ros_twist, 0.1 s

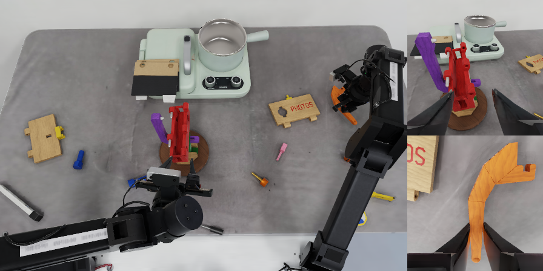R 459 -478 47, 1 -1 -100, 49 -87 2, 15. L 221 37 214, 90 -18 -39, -17 -98 8, 44. Camera -12 -12 873, 42 -1 -91, -1 -100 0

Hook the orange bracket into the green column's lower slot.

right_twist: {linear: {x: 0.081, y: 0.185, z: 0.158}, angular: {x: 0.29, y: -0.52, z: -0.67}}
right_gripper: {position: 0.000}
left_twist: {linear: {x: 0.068, y: -0.175, z: 0.141}, angular: {x: -0.73, y: -0.42, z: -0.29}}
left_gripper: {position: 0.032}
